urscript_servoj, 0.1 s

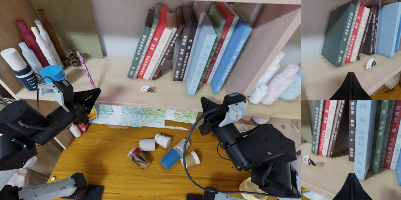R joints 66 49 87 -30 41 -6, 181 -174 539, 91 41 11, 41 -91 1, 0. L joints -48 49 88 -31 -12 1, 180 157 549, 79 -59 14, -60 -80 0, 0. Camera -130 -31 868, 67 5 -74, 8 -100 1
servoj([1.1497, 0.8476, 1.5117, -0.5245, 0.7185, -0.1070]) # right
rq_move(255) # right
servoj([-0.8454, 0.8511, 1.5403, -0.5420, -0.2031, 0.0250]) # left
rq_move(255) # left

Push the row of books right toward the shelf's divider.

servoj([1.1567, 0.8452, 1.5223, -0.4907, 0.7321, -0.1226]) # right
